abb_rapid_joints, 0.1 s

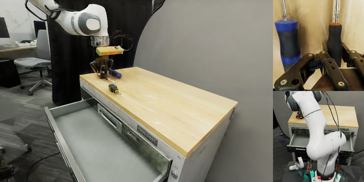R joints 45 44 -26 -81 20 125 -77, 674 307 14, 7 0 -100, -100 -3 -7, 30. Camera 320 -367 265, 62 67 -41, 75 -65 7
MoveAbsJ [44.7,44.0,-26.3,-81.4,19.7,125.1,-76.9], vmax, fine, tool0;
g_MoveTo 30.0;

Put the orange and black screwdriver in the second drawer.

MoveAbsJ [44.9,43.5,-26.4,-82.0,19.4,124.8,-76.8], vmax, fine, tool0;
g_MoveTo 0.4;
